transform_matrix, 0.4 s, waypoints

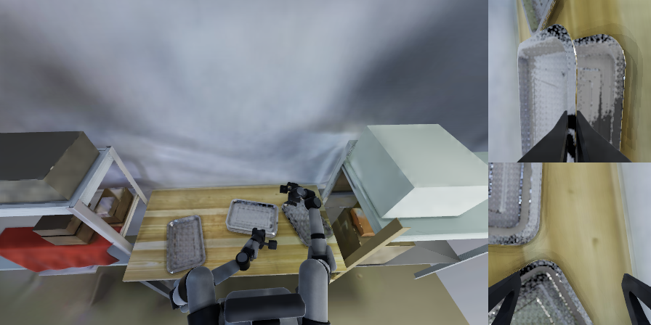R 597 -246 139, 35 44 -83, 94 -18 30, 90. L 407 -86 76, 68 -49 -55, -58 12 -81, 6. Camera -53 47 1164, 68 -4 -73, -5 -100 0
right matrix: 0.018 0.935 0.353 0.597 0.881 -0.182 0.437 -0.246 0.473 0.303 -0.827 0.139; gripper: 0.090
left matrix: -0.460 -0.575 0.676 0.407 -0.865 0.120 -0.487 -0.086 0.198 -0.809 -0.553 0.076; gripper: 0.006

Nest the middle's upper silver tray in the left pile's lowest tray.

right matrix: 0.009 0.924 0.383 0.601 0.884 -0.187 0.429 -0.258 0.468 0.335 -0.818 0.159
left matrix: -0.460 -0.576 0.676 0.407 -0.865 0.120 -0.487 -0.086 0.199 -0.809 -0.553 0.076; gripper: 0.000
